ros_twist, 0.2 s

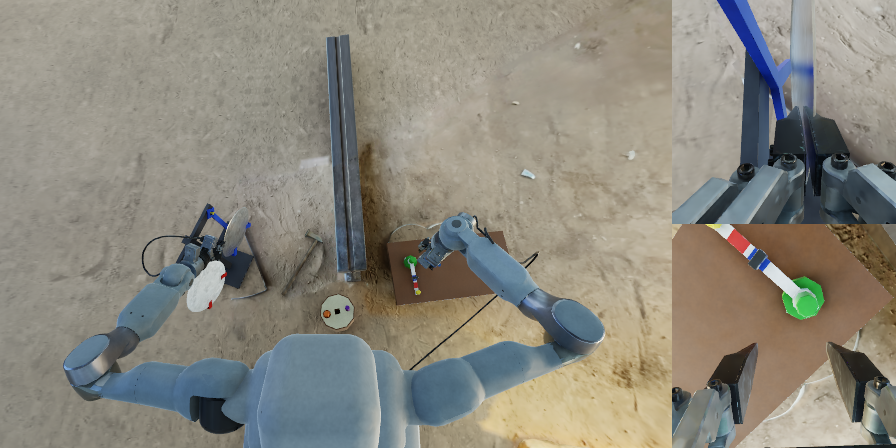R 420 -343 301, 6 6 -100, 65 76 8, 48. L 508 436 214, 67 -23 -71, -35 -94 -3, 3. Camera 79 -26 1516, 36 1 -93, 0 -100 -1

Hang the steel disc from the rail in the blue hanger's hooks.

right_twist: {linear: {x: 0.000, y: 0.000, z: 0.000}, angular: {x: 0.00, y: 0.00, z: 0.00}}
right_gripper: {position: 0.048}
left_twist: {linear: {x: -0.001, y: 0.000, z: -0.008}, angular: {x: 0.00, y: -0.01, z: 0.00}}
left_gripper: {position: 0.000}
